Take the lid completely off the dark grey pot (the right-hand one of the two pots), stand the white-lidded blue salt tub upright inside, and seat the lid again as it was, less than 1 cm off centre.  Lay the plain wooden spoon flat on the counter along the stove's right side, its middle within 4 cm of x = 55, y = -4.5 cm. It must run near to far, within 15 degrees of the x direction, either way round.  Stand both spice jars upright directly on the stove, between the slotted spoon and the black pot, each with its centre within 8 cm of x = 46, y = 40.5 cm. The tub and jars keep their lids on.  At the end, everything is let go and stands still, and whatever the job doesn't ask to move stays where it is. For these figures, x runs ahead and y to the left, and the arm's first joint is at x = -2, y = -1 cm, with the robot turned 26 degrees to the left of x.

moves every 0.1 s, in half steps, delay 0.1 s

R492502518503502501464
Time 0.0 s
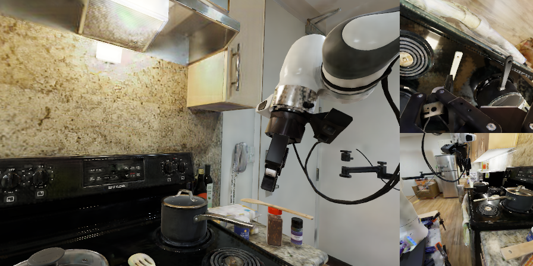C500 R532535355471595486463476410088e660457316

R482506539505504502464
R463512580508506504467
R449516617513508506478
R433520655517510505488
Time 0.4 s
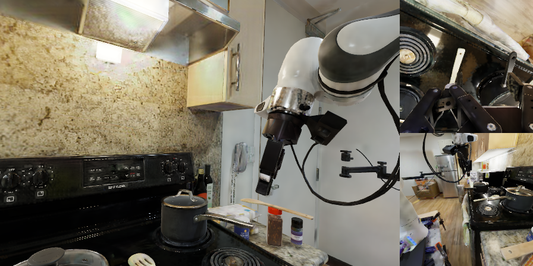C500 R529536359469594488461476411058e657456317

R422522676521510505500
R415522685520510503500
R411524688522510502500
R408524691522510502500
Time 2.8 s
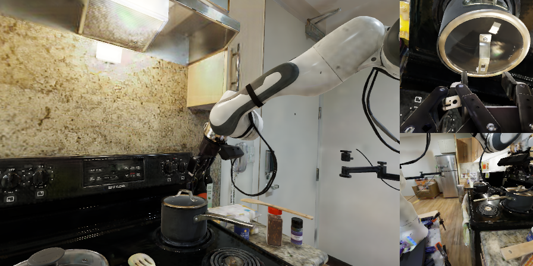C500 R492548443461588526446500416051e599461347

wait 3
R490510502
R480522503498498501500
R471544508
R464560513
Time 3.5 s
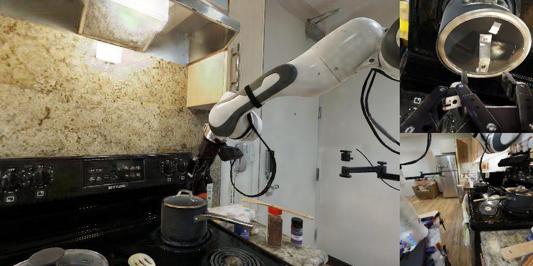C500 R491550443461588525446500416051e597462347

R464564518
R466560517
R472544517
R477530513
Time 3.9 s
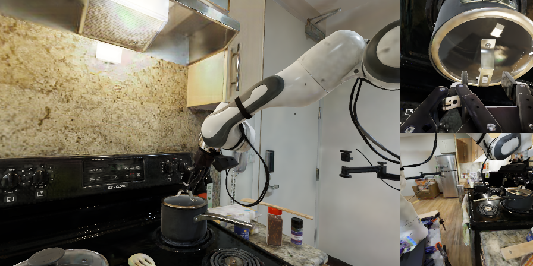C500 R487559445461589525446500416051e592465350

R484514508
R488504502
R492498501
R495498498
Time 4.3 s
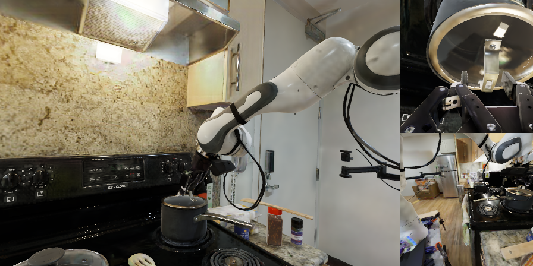C500 R486562446461589525446500416051e589468352

R495498498
R497500497
R497500497
hold
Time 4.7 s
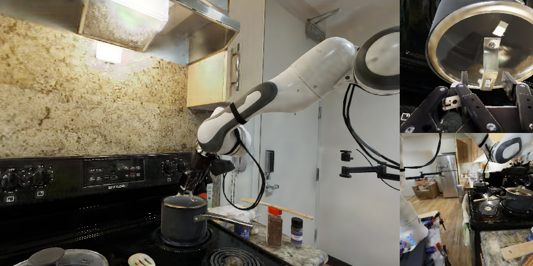C500 R485562446461588525446500416051e589468352

hold
hold
hold
R500500500500500500460
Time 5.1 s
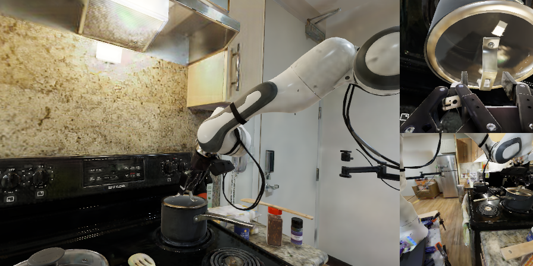C500 R485562446460588525446500416051e590468352

R500500500500500500460
R500500500500500500460
R500500500500500500462
R500500500500500500472
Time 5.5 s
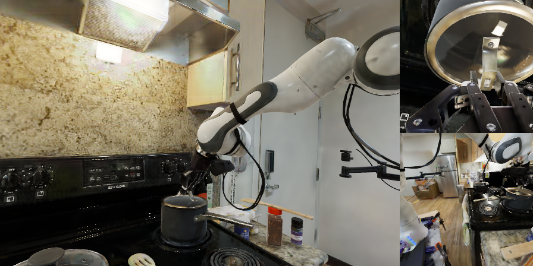C500 R485562446460588525446500416027e590468352

R503500501502500499482
R503500501502500499482
R503500501502500499482
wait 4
R503490501
R503478501
R494452496
R486426490
R458408473
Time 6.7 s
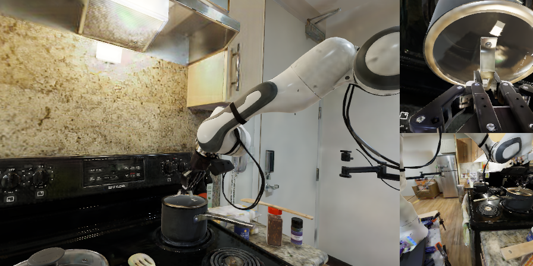C500 R484561446460588525447501415018e589468352

R433400452498504501490
R396418425498506501490
R368438408499508498490
R349476402499510498490
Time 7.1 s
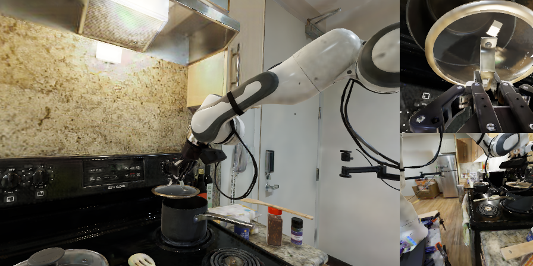C500 R474550440459587527448502415018e588468349

R336508409501510497490
R337550428501512497490
R341578445503512497490
R355606466504512499490
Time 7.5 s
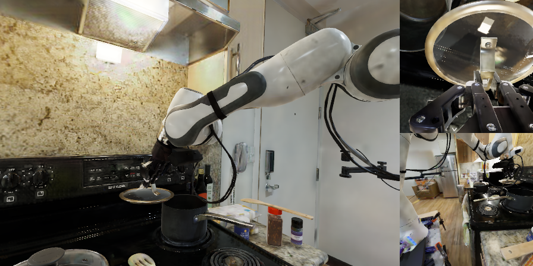C500 R452552423459587527447502415018e578475346

R366624477504512500490
R388628492504512500490
R405624503506510504490
R428602512506508504490
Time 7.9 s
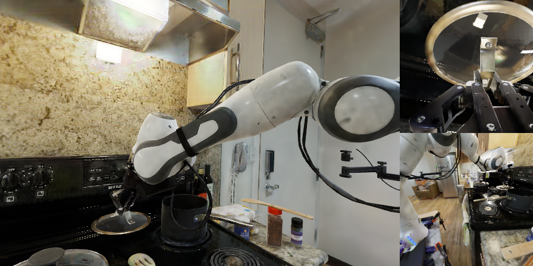C500 R437571417461588528445503416018e565490346

R443582514507508506490
R458552513504506505490
R469530514504506505490
R475512513502506506490
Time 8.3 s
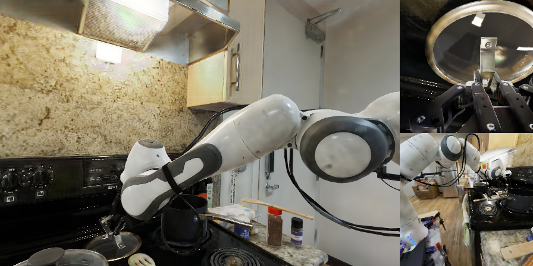C500 R430591417462588530445504417018e557506348

R481504511502506506490
R486500509501508504490
R490500508501508504490
R492500507501506502490
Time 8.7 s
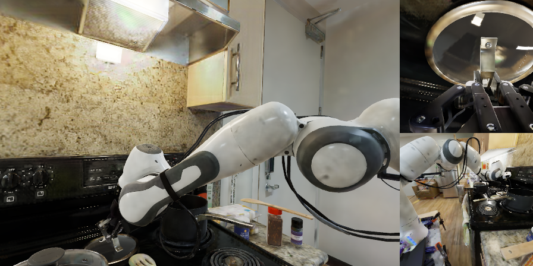C500 R428592417461587531445504417018e556509348

R494500507501506502490
R493500505501506502490
R493500505501506502490
R495500504
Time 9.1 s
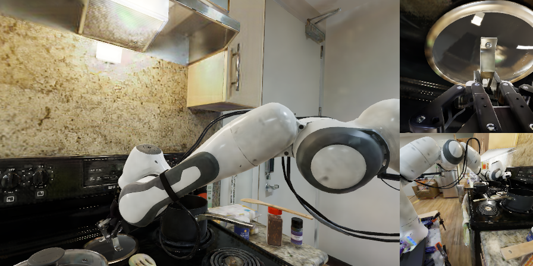C500 R428592418460586531444504417018e556509348

R497500503
hold
hold
hold
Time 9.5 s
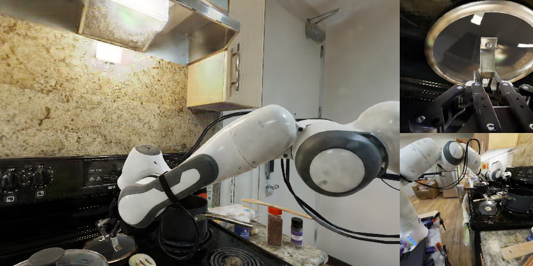C500 R427592418460586532442504418018e556510348

hold
hold
R503500497499500498540
R503500497499500498540
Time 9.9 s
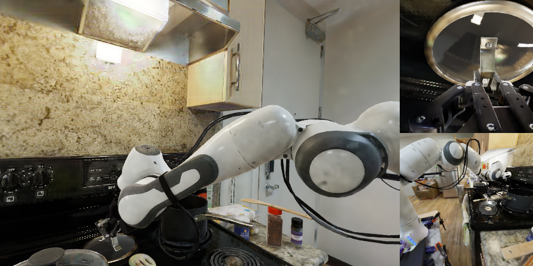C500 R427592418460586532442504418018e556511348

R504478499499500498540
R504458499499500498540
R525418506497506497540
R550386509497510497540
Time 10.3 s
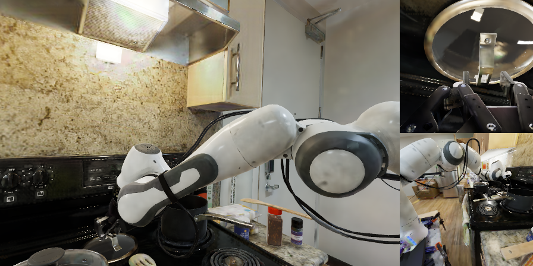C500 R426590419459585533442504419051e556509348

R594368519496520495531
R634366521493526492522
R672386522490534491512
R695406520488538491500
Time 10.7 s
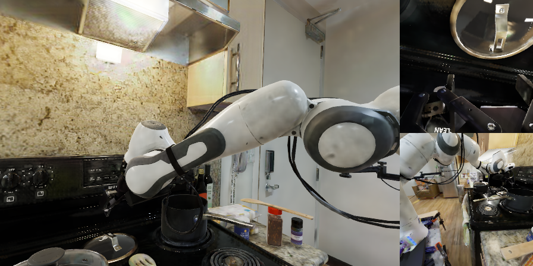C500 R433571426462584539435505425086e561498346

R711432518487540494500
R718450514485540495500
R720470513484540497500
R719480511483540500500
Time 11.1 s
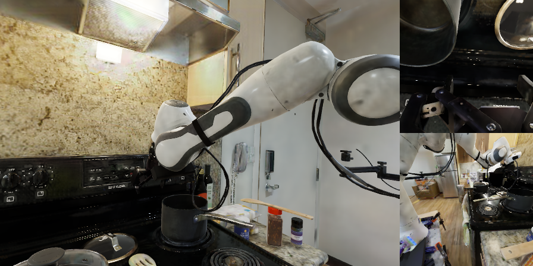C500 R457557436472585545420506440088e571480341

R715494511484540502500
R710502508484540504500
R703516508485540506500
R697528509486540507500
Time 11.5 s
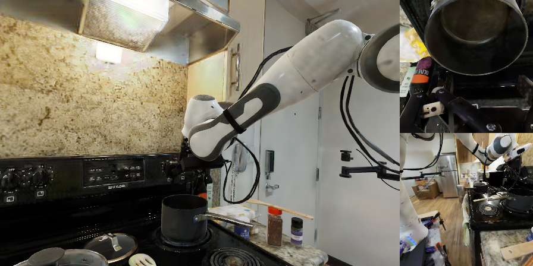C500 R487554446484586548408504461088e583468339

R688546512486540509500
R679562513489540510500
R667584513491540510500
R654600514492542507500
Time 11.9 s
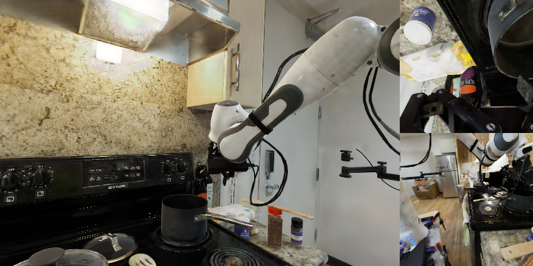C500 R515558455494587548401502485088e591463340

R632610511491540505500
R614614515493538505500
R590608518495532504500
R573604518497528503500
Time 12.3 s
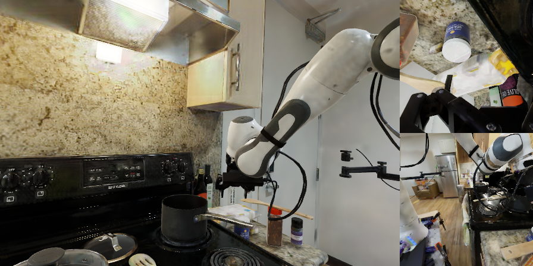C500 R536571460504588547400501507088e591463342

R551586511497520503500
R536572506497516503500
R518552496497508503500
R505536490495504504500
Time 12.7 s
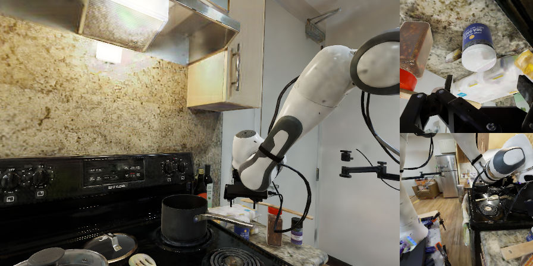C500 R545582464510588546402502519088e586468345

R496524484496500506500
R494518485496500506500
R494514485496498506500
R494516485496498506500
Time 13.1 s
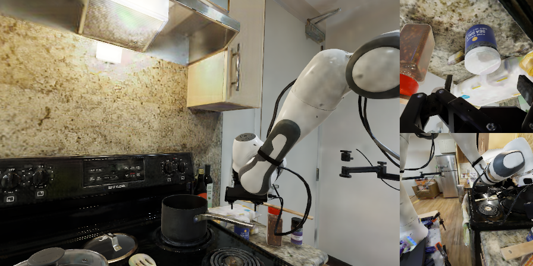C500 R546583464511588546402502520088e584469345

R497514486496498506500
R500512487
R505506490
R504502492
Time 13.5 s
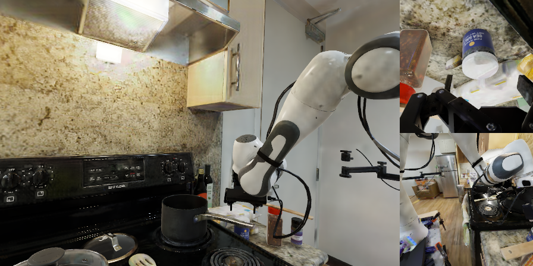C500 R545585464510589545402500521088e584469346

R502498493
R500496494
R500494496
R500494496
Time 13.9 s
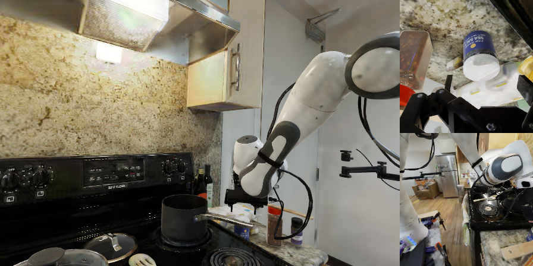C500 R545586463509589545402500520088e585469346

R500496496
hold
hold
hold
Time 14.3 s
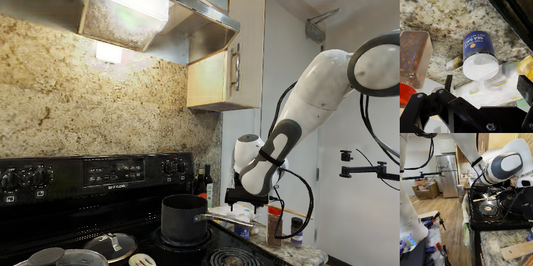C500 R545585463508589545402499519088e586468346

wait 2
R502520510
R503538520
R504564535
R508582550
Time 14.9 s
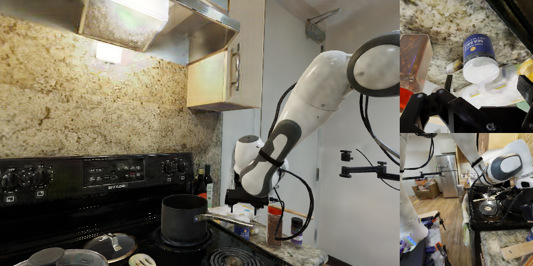C500 R545587462508590543402499519088e585469347

R506586557
R501584561504500494500
R495570555504500494500
R493556550505500496500
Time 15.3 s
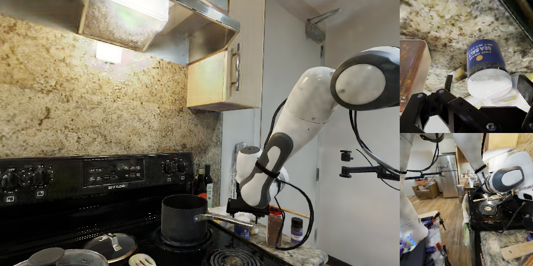C500 R548598466508590543402499520088e582474352

R491536540
R490524531
R493514526
R491512522
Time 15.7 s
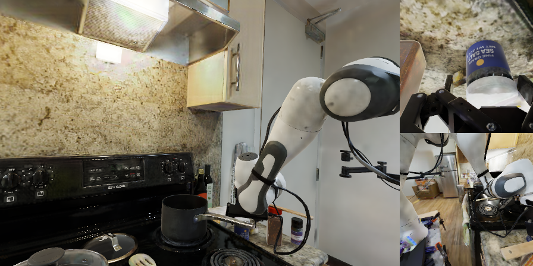C500 R547602469508590543402500520088e579478355

R493510522
R495512521
R496512518
R497510514
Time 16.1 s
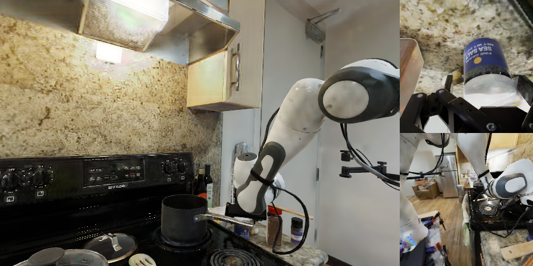C500 R547602470508590544402500520088e578479356

R498506507
R499502503
hold
R499496498
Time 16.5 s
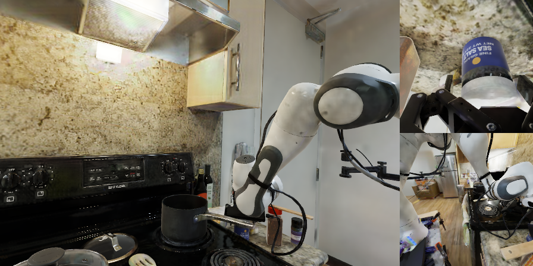C500 R546604472509589545402500519088e577481357

R501496497
R501496497
R501496497
R501496497
R500496496
R500496496
R500496496
R500496496
R500496496
R502498495
R502500495
R502500495
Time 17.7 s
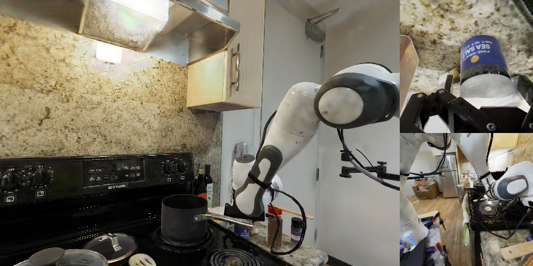C500 R546603472509589545402500519088e577481357

R504502494
R504502494
R504502494498500501460
R503500497500500500460
R501500497500500500460
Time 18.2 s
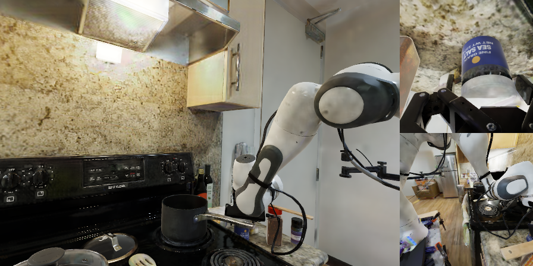C500 R546604472509589545402500520079e577480357

R499500498500500500460
R499500498500500500460
R500500500500500500460
R500500500500500500460
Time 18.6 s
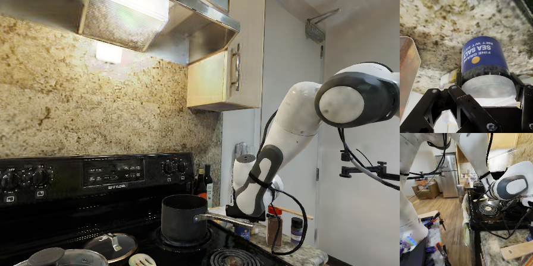C500 R547603472509589545402500520065e577480357

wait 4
R497490499
R497482499
R493456494
R490432491500498500490
R486406484499494498490
R484390478499490496490
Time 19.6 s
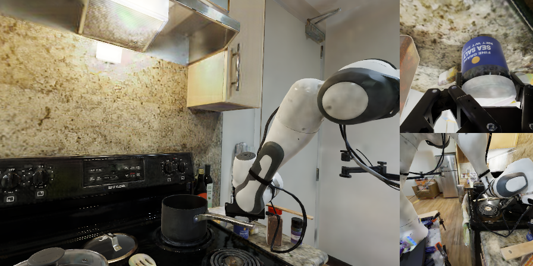C500 R545600471508589545402499519065e579478355

R474374469499484496490
R467366463499480496490
R455360459499472496490
R446356458499468496490
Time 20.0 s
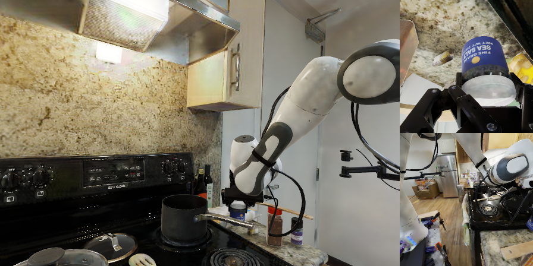C500 R539583467504589545401499512065e585470349

R436356460499462496490
R431358464499458496490
R419364470500454496490
R404370476500450496490
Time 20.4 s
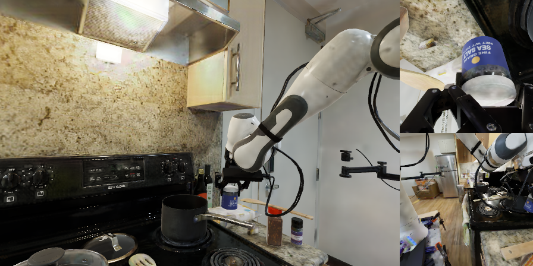C500 R529565460495589544400498493065e595462344

R390392479503448497490
R378412481503448497490
R373446485503450497490
R370474488502452495490
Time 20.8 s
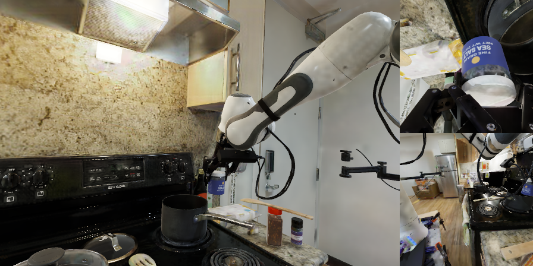C500 R513550453483589542406498467065e599459342

R371508498502456495490
R375536508502458495490
R384570519504462494490
R391592527505464496490
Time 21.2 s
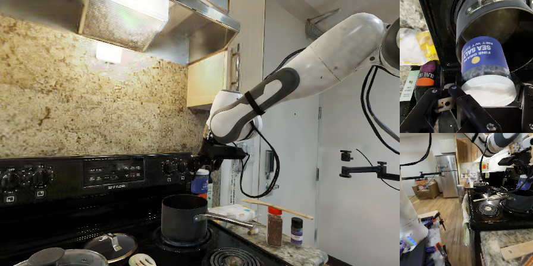C500 R498549448474589537415497448065e595461343

R407612536508472497490
R421626540508478499490
R442628540506486500490
R458626537506492500490
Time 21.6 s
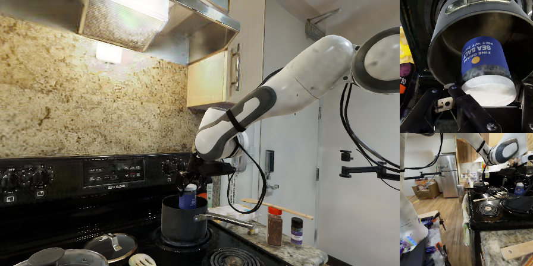C500 R486566447471590532425499434065e585470349

R468604535505496502490
R474584533505498502490
R475558531
R475540531
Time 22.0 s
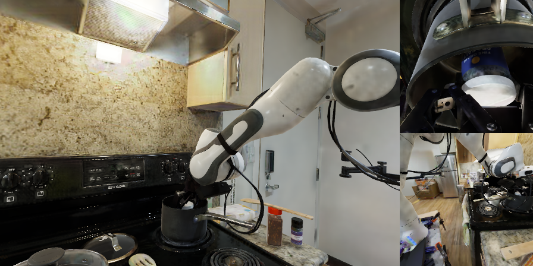C500 R485582448471590532426500433065e579477352

R476520528
R476510528
R478506527
R480504527
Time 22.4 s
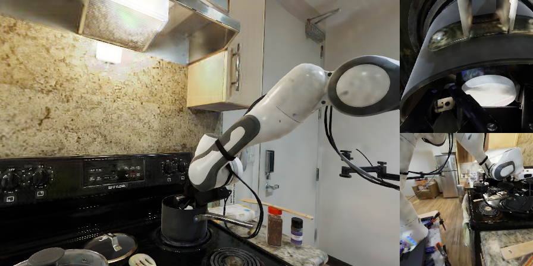C500 R484585448471590532426500433065e577479354

R479506525
R481506524
R482508521
R487506516
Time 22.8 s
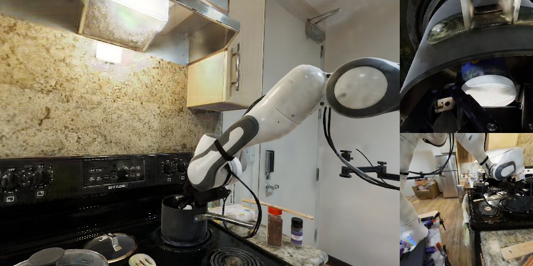C500 R483585450470590532426500432065e576479354

R491504510
R495500504
hold
R503500497
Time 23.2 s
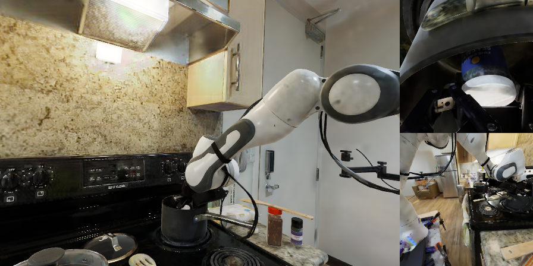C500 R481586452469589534426500432065e575481355

R505500496
R505500496
R505500496
R505500496
R505500496
R505500496
R505500496
R505500496
R505500496
R505500496
R505500496
R505500496
R505500496
R505500496500500500514
R505500496500500500512
R505488496500500500512
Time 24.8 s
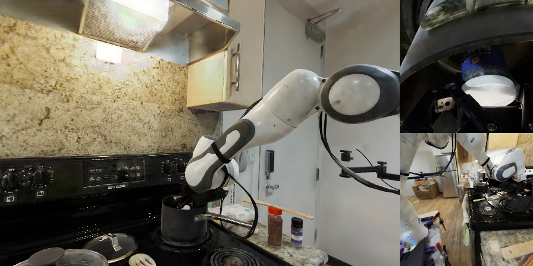C500 R481586452469589534426500432065e575482355

R501476497500500500506
R499466498
R501462497
R503462497
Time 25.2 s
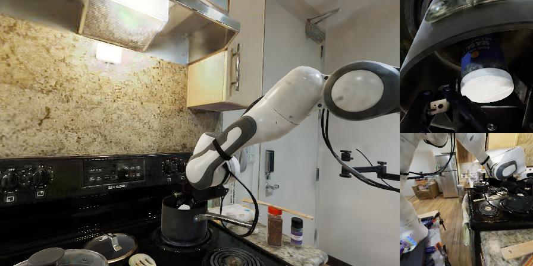C500 R481583452468589534426499432077e576480355

R505462496
R504446494
R504430494500500494500
R490412484500498494500
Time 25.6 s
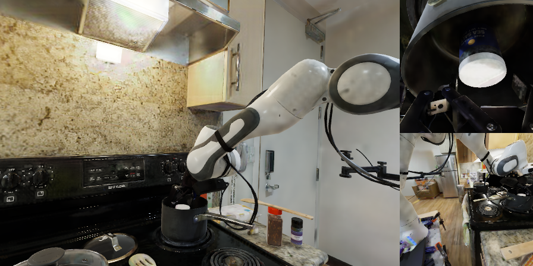C500 R481576451467588533427498432077e579477353

R476398475500496494500
R444410457502494493500
R418426445502492493500
R386464429504492494500
